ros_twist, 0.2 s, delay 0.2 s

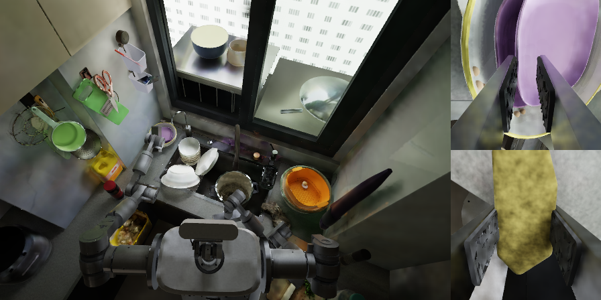R 269 -68 223, 0 0 -100, 26 -97 0, 35. L 824 402 276, 56 2 -83, 83 3 56, 15. Camera -113 -35 1638, 54 -1 -84, 2 -100 2

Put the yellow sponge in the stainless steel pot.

right_twist: {linear: {x: 0.241, y: -0.064, z: 0.026}, angular: {x: 0.16, y: -0.41, z: 0.30}}
right_gripper: {position: 0.024}
left_twist: {linear: {x: -0.061, y: -0.003, z: 0.169}, angular: {x: 0.00, y: 0.00, z: 0.00}}
left_gripper: {position: 0.013}
